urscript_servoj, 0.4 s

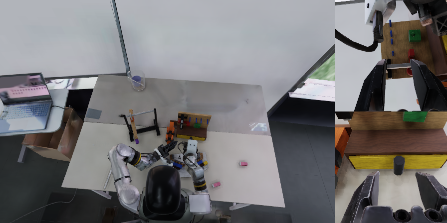R joints -11 -11 8 -30 32 57 -36, 333 -129 70, 86 -7 -51, -9 -100 -2, 41. L joints -95 40 -126 -26 -13 36 56, 298 -44 152, 60 -80 -2, 5 7 -100, 26. Camera -90 -17 1136, 51 2 -86, 4 -100 0
servoj([-0.1967, -0.1999, 0.1397, -0.5291, 0.5523, 0.9872, -0.6248]) # right
rq_move(127) # right
servoj([-1.6666, 0.6954, -2.2073, -0.4518, -0.2341, 0.6303, 0.9852]) # left
rq_move(173) # left

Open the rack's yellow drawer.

servoj([-0.2628, -0.2103, 0.1380, -0.3597, 0.5082, 0.8955, -0.5653]) # right
rq_move(131) # right
rq_move(170) # left
